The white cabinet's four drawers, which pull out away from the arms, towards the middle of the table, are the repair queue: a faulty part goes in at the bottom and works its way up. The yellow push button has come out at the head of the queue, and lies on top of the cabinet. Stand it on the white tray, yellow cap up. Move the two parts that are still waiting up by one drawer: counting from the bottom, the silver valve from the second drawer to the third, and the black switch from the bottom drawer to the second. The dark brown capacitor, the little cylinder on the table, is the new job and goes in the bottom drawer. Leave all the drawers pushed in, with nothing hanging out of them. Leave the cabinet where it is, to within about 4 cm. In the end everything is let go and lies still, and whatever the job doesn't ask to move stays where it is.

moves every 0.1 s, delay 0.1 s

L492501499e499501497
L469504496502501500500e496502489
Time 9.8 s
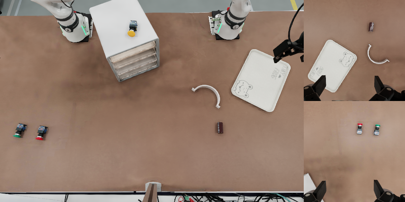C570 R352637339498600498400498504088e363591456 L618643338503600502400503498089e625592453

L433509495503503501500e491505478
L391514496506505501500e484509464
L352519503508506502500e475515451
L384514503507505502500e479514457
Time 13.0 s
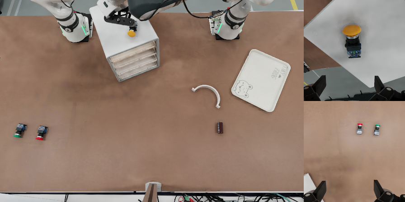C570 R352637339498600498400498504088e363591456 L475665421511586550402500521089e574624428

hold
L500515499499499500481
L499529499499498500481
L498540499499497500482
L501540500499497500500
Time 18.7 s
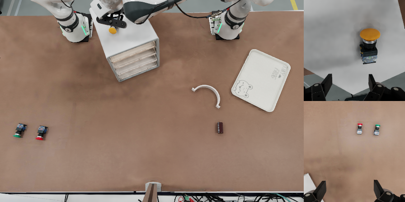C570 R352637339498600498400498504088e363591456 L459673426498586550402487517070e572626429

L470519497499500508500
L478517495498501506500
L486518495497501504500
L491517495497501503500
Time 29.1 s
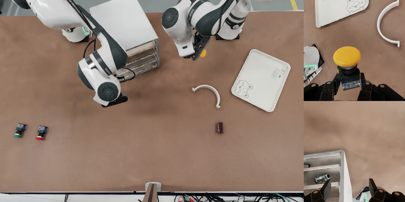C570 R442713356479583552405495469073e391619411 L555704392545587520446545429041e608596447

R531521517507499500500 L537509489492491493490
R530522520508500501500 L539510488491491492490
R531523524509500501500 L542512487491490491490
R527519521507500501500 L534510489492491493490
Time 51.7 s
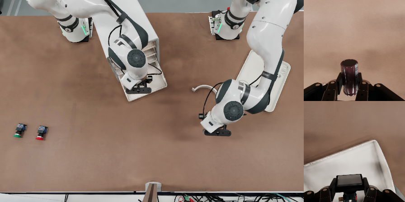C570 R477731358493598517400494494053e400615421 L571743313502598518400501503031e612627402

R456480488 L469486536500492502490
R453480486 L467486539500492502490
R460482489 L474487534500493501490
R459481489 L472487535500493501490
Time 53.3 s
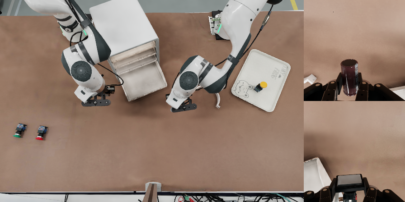C570 R431722340494599516400495494053e383605425 L529739340498599517401501483031e599620412

R467481495 L477489530500493501490
R477483499 L474488533500492501490
R484484502 L470487536501492501490
R491486504 L467487538501492501490
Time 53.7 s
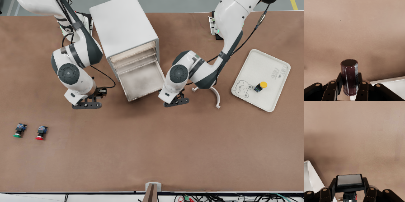C570 R424720337494599515400495494053e381604425 L519739347497599516402500479031e596620413

R494487505 L474488532501493501490
R495487505 L474488530501493501490
R495487505 L472487530501492501490
R495487504 L468487531501491501490
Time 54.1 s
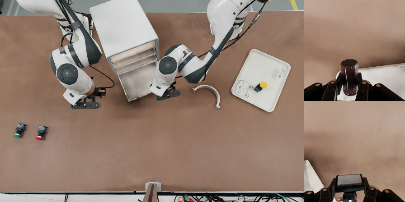C570 R423720337494599516400495494053e380603426 L509738355496599516403501474031e592619416

R496490503 L473487526501493501490
R498495502 L470489527501493501490
L468492527501492501490
R501503501 L464494529501491501490
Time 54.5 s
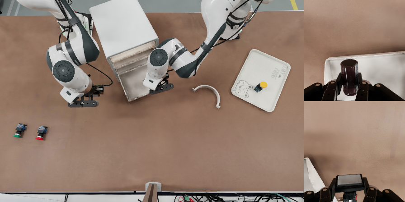C570 R421716338493598516400494494053e380602428 L500736362496599516405501469031e589619418

R501504500 L469496524501493501490
R501503498 L472506521501494502490
R501502497 L476515517502494502490
R501501496 L485526510502495501490
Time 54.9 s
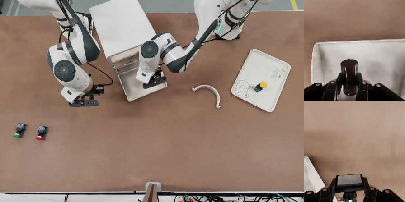C570 R421716339493598517400494493053e380602428 L491736369495599515407500465031e585621420

R501501497 L491531506502496501490
R501501497 L495531502501497501490
R502501497 L497526500
R502501497 L498519499
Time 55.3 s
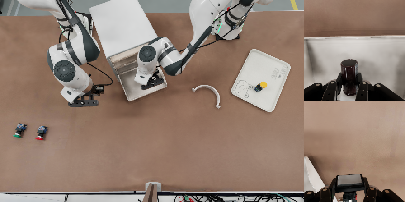C570 R421716339493598517400494494053e380602428 L488746372493598516407500463031e582625418

R502501497 L499513498
R501501497 L500508498
R501502498 L501504498
R501502498 L501504498
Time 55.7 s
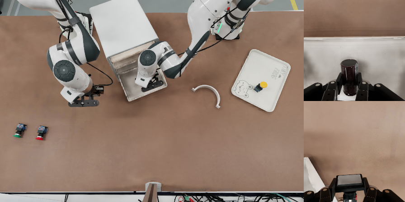C570 R421716338493598516400494494053e380602428 L487751372493598517408500462031e581628416

R501502498 L501504498
R501501498 L501506498
R501501498 L502506498
L502505498
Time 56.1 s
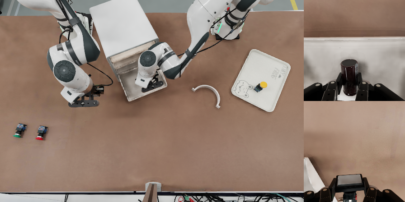C570 R422717338493598516400494494053e380602428 L487753372492598517408500462031e580629416

L502503497
L502500497
L502499497
L502499497
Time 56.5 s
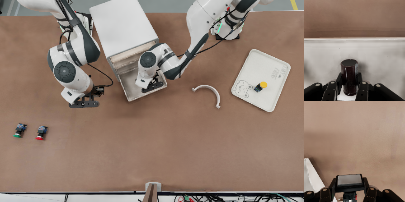C570 R422717337493598516400494494053e380603427 L487754372492598517408500462031e580630416

L502499498
L502499498
L502499499
L502498499
L502498500
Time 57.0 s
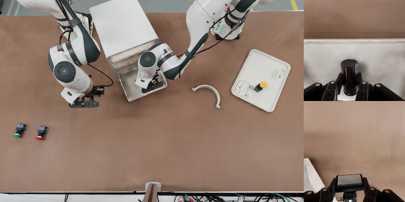C570 R422717337493598516400494494053e380603427 L487754372493598516408500461031e580630416

L502498500
L502499500
L502499500
L502499501
L502499501
L502499501
L502499501
L502499502
L501499502
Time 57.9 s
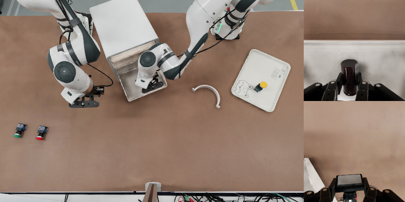C570 R422717338493598516400494494053e380603427 L487754371493598516408500461031e580630416

L501499502
L501499502
L501499502
L501499501
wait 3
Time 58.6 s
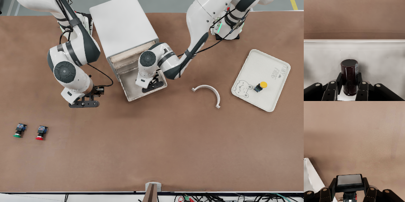C570 R422717338493598516400494494053e380603427 L488754371493599516408500461031e580629416

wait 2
L500500500501500500531
L500500500501500500531
L500500500501500500531
L500500500501500500524
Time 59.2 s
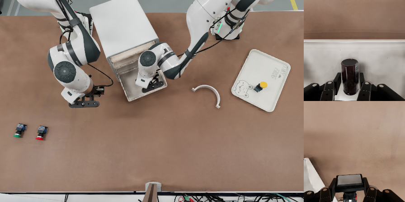C570 R422717338493598516400494494053e380603427 L488754371493599516408500461045e580629416

L500500500501500500511
hold
hold
hold
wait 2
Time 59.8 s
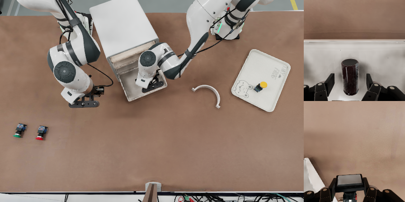C570 R422717338493598516400494494053e380603427 L488754371493599516408500461063e580629416

hold
L498500500
L497490500
L497481501
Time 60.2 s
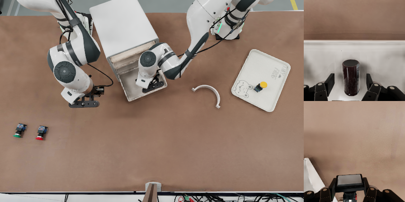C570 R422717338493598516400494494053e380603427 L488754371494598516408500461063e580629416

L503472495504498503500
L508467490509496505500
L516476481515494509500
L522488474518493511500
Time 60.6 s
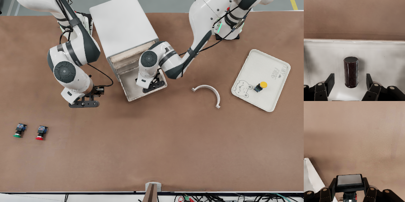C570 R422717338493598516400494494053e380603427 L489747370491598520409501458063e583627416

L523500470520493513500
L521507471521492513500
L515511472522492514500
L510513472522492515500
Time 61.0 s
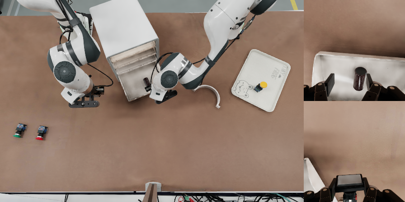C570 R422717338493598516400494494053e380603427 L500744361480591537413501451063e592629408

L506517473522492516500
L504520474523491516500
L497526482520492515500
L491531489517492515500
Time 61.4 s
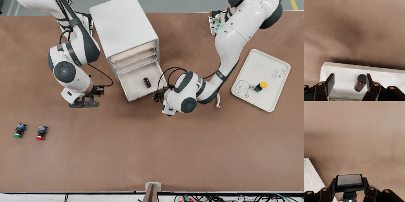C570 R422717338493598516400494494053e380603427 L506747353466578553418502443063e599639399

L484528501512494512500
L480522512509496509500
L478512519505498506500
L479505522502499504500
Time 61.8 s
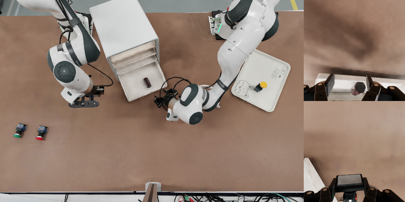C570 R422717338493598516400494494053e380603427 L505754354456566560421502439063e602649393

L481502522500499503500
L484503525
L486504528
L488504530
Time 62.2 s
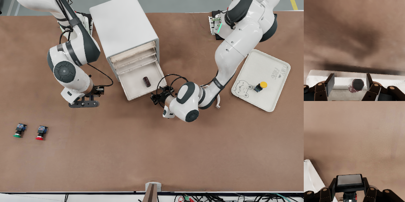C570 R422717338493598516400494494053e380603427 L500754359454564561421501439063e601650394

L489505532
L489505533
L489505533
L489505533
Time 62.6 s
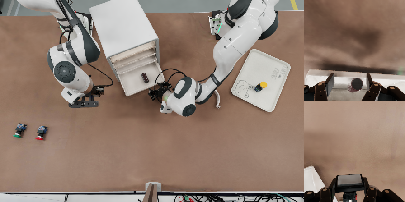C570 R422717338493598516400494494053e380603427 L497754366453563562421501439063e601647395

L489505532
L490505532
L490505532
L490504532
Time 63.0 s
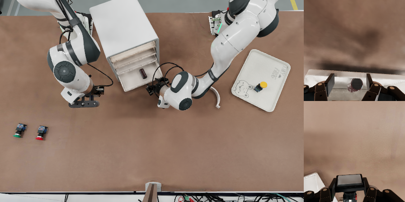C570 R422717338493598516400494494053e380603427 L493754373453563562421501439063e600644396

L490504532
L490504532
L490504532
L491504532
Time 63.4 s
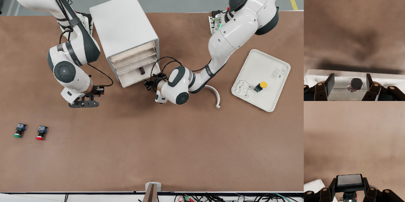C570 R422717338493598516400494494053e380603427 L490754381453563562421501439063e599641397

L491504532
L491504531
L491504531
L491504531
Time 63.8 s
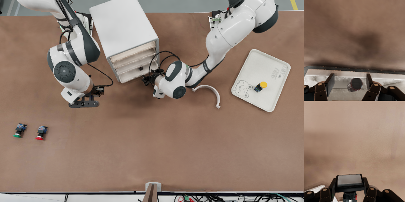C570 R422717338493598516400494494053e380603427 L487754388453563562420501439063e598639399

L493504526
L496504520
L504500500
L511495481499499499500
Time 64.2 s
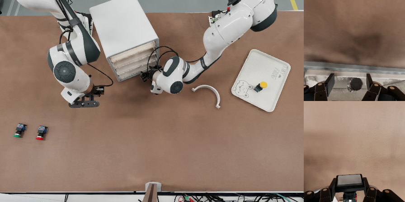C570 R422717338493598516400494494053e380603427 L485754394453563562420500440063e597638400

L512495478
L505473479500507500500
L495453485501514500500
L486437490500520500500
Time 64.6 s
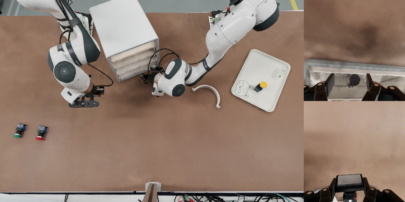C570 R422717338493598516400494494053e380603427 L486751390453562563420501440063e598638399

L478430491499523500500
L480453494498516499500
L485479496498509498500
L491503498499503498500
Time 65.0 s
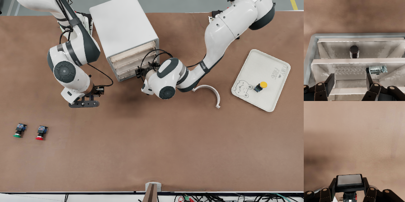C570 R422717338493598516400494494053e380603427 L483727387467560573409499459063e594637401

L497515499
L499518498
L499516497
L497511497
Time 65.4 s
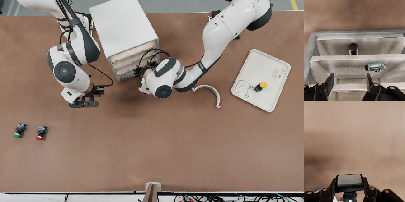C570 R422717338493598516400494494053e380603427 L482727387469561573408500461063e593639402

L496506498
L496501499
L498498500
L499497501
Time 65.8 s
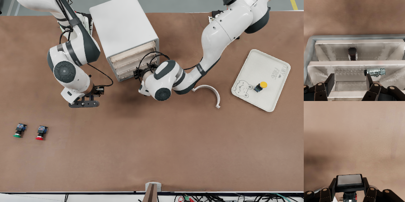C570 R422717338493598516400494494053e380603427 L481730386469561573408500461063e592641401

L501498501
L503499501
L503499501
L503499500
L503499500
L503499500
L503499501
L503499501
L503499501
L503499501
L502500501
L502500501
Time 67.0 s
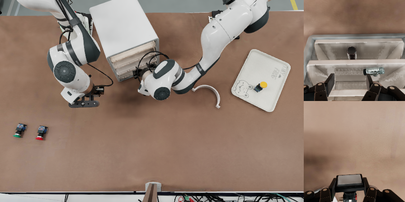C570 R422717338493598516400494494053e380603427 L481729386469561573408500461063e591641401

L502500502
L501500501
hold
hold
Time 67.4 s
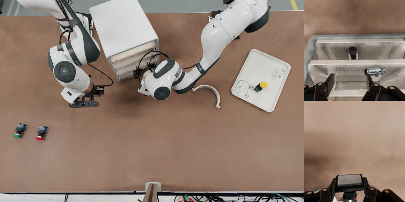C570 R422717338493598516400494494053e380603427 L481729387470561573408501461063e591641401

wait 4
L496504507501499501500
L493507514503499502500
L490510521504499503500
L487510524505499503500
L485508524504498504500
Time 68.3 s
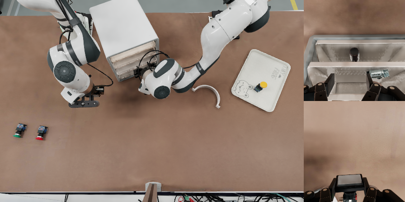C570 R422717338493598516400494494053e380603427 L481732390470561573408502461063e592640401

L485506521504498504500
L485506519503499504500
L485505518503499504500
L486506514502499504500
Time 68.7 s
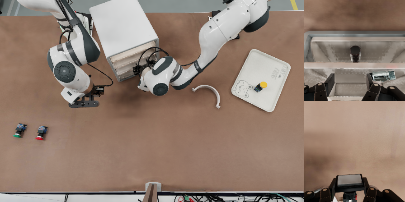C570 R422717338493598516400494494052e380603427 L480735396470559574408502461063e591640401

L486507511502499503500
L488508507502499503500
L488509505502499503500
L488511503502499503500
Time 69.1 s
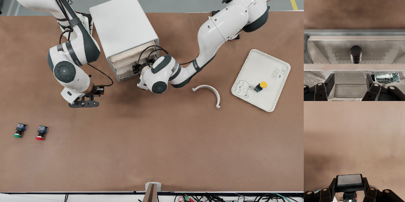C570 R422717338493598516400494494052e380603427 L479736398470559575408502461063e591640402

L488513503502499504500
L489513500502499503500
L490513498501499503500
L493511491499499502500
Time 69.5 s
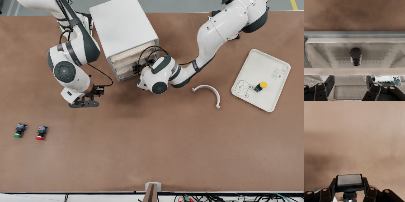C570 R422717338493598516400494494052e380603427 L479739399469559575408502461063e591641401

L496509484
L502509470493499499500
L508510458487499497500
L513511450483500495500
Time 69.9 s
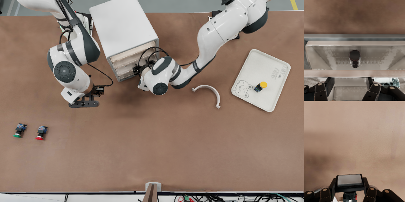C570 R422717338493598516400494494052e380603427 L479739397469560574408502460063e591642401

L517511445479500493500
L518511444478500491500
L513511455481500491500
L513510456481501491500
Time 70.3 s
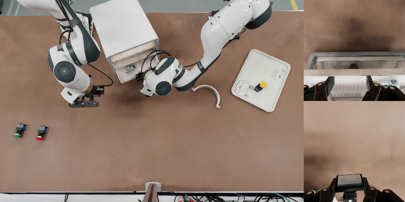C570 R422717338493598516400494494052e380603427 L485739382472573562409499459063e592637403

L513510456480501490500
L511510461483501492500
L512509458482500491500
L514509455481500491500
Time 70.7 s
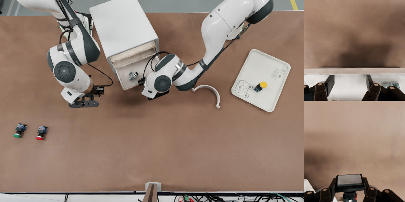C570 R422717338493598516400494494052e380603427 L489740372478585549408500460063e591633406

L512509460483500492500
L510503464485500493500
L508497470486500494500
L503481482489500495500
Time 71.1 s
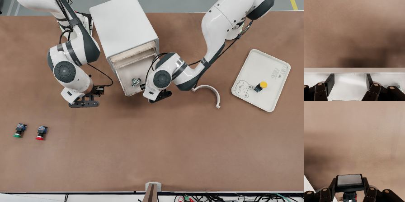C570 R422717338493598516400494494052e380603427 L494740361484592535408500460063e590631408

L498466493492500496500
L493447507493500496500
L491434519493500495500
L493445521494500495500
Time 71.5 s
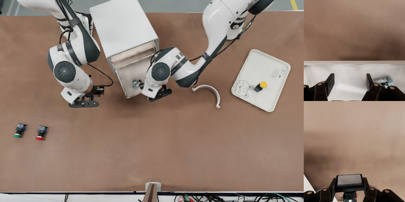C570 R422717338493598516400494494052e380603427 L493730359486595529409498460063e590626411

L496460518495500496500
L499481512497500497500
L501497505
L501505502
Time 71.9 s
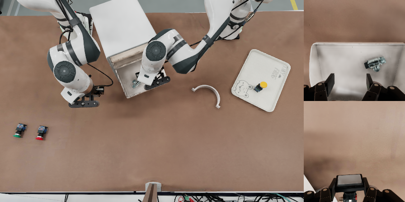C570 R422717338493598516400494494052e380603427 L491717364488596524408498460063e591618418

L499506500
L498504498
L497502498
L497502498
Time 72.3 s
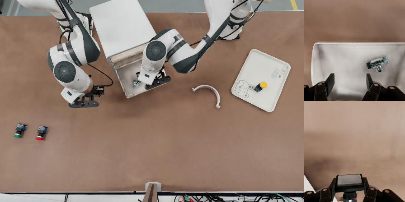C570 R422717338493598516400494494052e380603427 L492717364489596524408499460063e591618418

L496502498
L496502499
L496501499
L495501499
